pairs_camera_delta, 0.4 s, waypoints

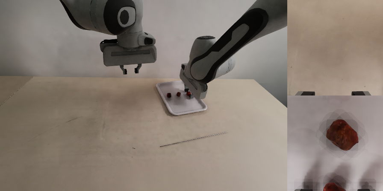R 242 -14 716, -2 76 65, -24 -63 74, 41. L -52 -100 548, -3 77 64, 97 -13 20, 34. Camera 463, 2 -77 -64

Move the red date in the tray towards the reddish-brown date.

R: position x=+24 y=-60 z=-62 rotation rx=-0.2 ry=+0.0 rz=+0.0 grip=-1 | L: position x=+0 y=+0 z=+0 grip=-1
